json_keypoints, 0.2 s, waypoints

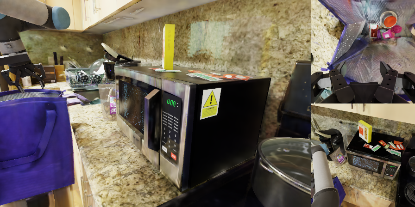R 483 415 195, 27 15 -95, -93 29 -22, 64. Camera 323 -449 349, 70 66 -28, 69 -72 3
{"arm": {"points": [450.9, 396.9, 309.1, 522.0, 403.0, 203.9, 444.0, 427.3, 185.9]}}

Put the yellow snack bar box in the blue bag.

{"arm": {"points": [436.8, 351.9, 404.2, 526.2, 377.9, 317.7, 453.0, 409.7, 292.2]}}
